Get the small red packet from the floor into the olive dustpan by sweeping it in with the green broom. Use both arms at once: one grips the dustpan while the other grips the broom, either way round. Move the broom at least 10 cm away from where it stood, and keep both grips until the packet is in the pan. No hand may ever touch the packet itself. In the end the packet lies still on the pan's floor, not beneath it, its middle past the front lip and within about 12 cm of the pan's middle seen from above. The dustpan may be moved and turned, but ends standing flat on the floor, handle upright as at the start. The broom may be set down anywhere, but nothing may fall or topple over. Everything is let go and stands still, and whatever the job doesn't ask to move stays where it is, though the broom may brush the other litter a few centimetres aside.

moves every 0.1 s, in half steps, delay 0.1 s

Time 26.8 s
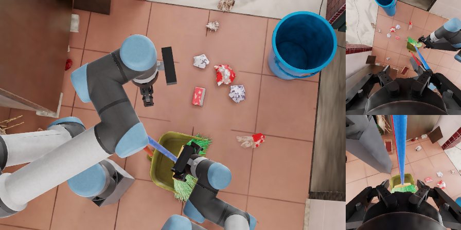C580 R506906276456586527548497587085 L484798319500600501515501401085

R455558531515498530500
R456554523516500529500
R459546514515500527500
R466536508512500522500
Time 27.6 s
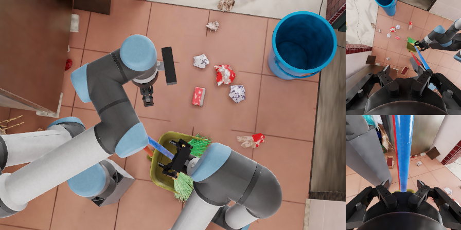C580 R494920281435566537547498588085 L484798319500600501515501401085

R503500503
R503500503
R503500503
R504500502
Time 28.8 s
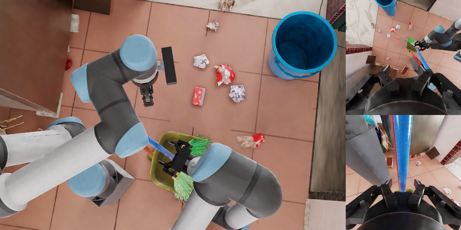C580 R494920282435566537547497588060 L484798319500600501515501401085

R500500500500500500460
R500500500500500500460
R499500499499500501473
R500500500500500500480
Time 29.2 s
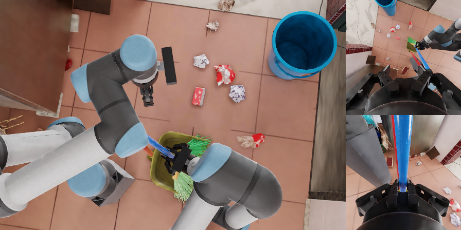C580 R494920282435566537547497588020 L484798319500600501515501401085

R500500500500500500480
R500500500500500500480
hold
hold
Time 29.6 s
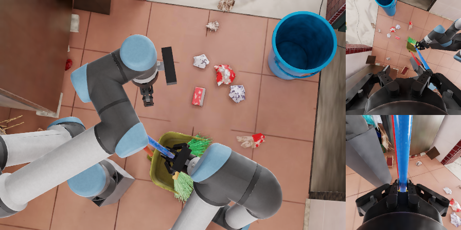C580 R494920282435566537547497588020 L484798319500600501515501401085

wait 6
R504498499
R514494498500500503490
R527486496500500506490
R540478495500498508490
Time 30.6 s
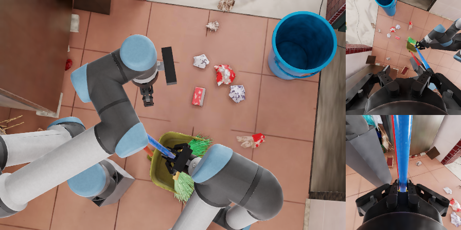C580 R496919281434566537547498588020 L484798319500600501515501401085

R545470493501498510490
R547466491504500513490
R543464490507502513490
R539466488505502511490
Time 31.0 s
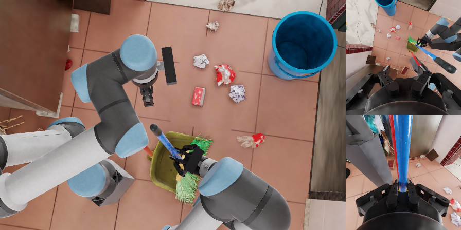C580 R503914280430561537547501588020 L484798319500600501515501401085

R530470491505502509490
R520480495503502506490
R509490497
R503496500
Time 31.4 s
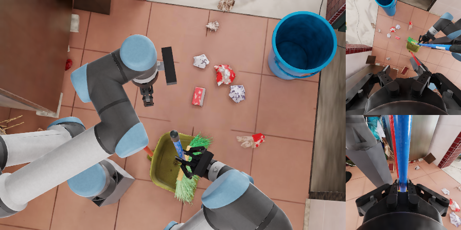C580 R508909278427556539548501588020 L484798319500600501515501401085

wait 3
L497498491
L492496469499494499500
L485494440500486497500
L474494414499478496500
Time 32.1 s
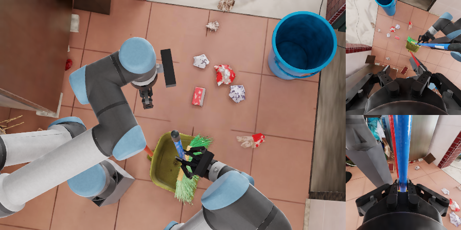C580 R508909278427556539548501588020 L483797316500600501517501401085

L461498404499476496500
L452502405497474497500
L447508415497476497500
L450510429497478497500
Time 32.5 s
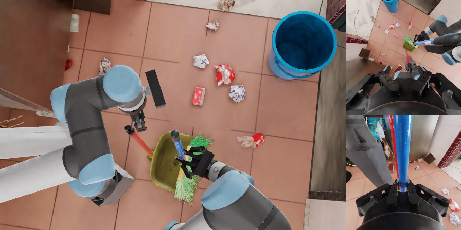C580 R508909278427556539548501588020 L476797299502600500532499405085

L456512448497482497500
L470508468497488500500
L486504485
L497502497
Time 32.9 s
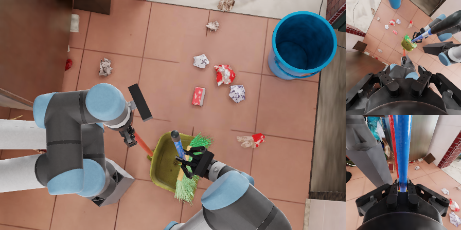C580 R508909278427556539548501588020 L469798290503600499542498409085

L500500500
hold
hold
hold
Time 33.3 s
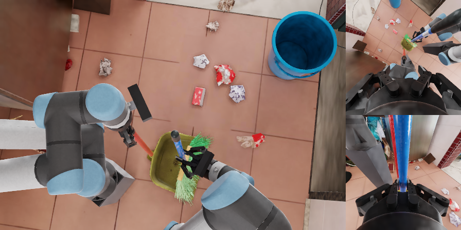C580 R508909278427556539548501588020 L469798290503600498542498409085

L501534499
L503598497
L503624497
L501580499
L500522500
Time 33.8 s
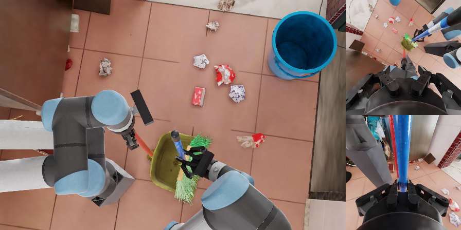C580 R508909278427556539548501588020 L469814290502600498542498409085

hold
hold
hold
L500500500500500497460
L500500500500500497460
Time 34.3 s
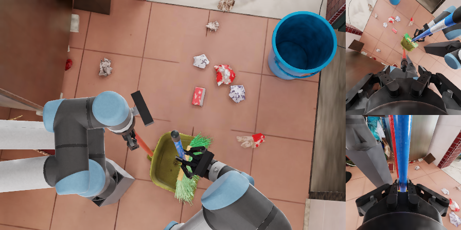C580 R508909278427556539548501588020 L469815290503600498542497409085

L500500500500500500460
L500500500500500500460
L500500500500500500460
L500500500500500500460
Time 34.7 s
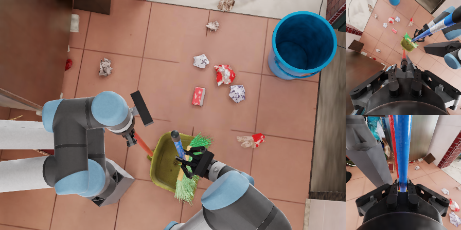C580 R508909278427556539548501588020 L469815290504600498542497409034

L500500500500500500466
L500500500500500500481
L501500499500500500486
L501500499500500500486
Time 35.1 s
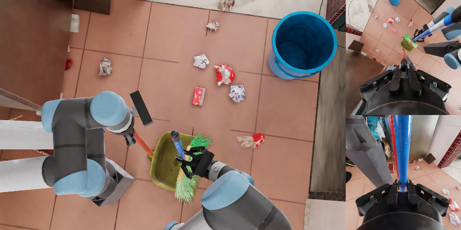C580 R508909278427556539548501588020 L469815290504600498542497409014

L501500501500500500486
hold
hold
hold
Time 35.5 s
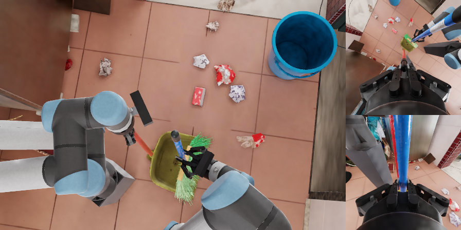C580 R508909278427556539548501588020 L469815290504600498542497409014

hold
R500492500 L501488499
R500482500 L501476499
R500476500 L501468499
R499486499 L500480500
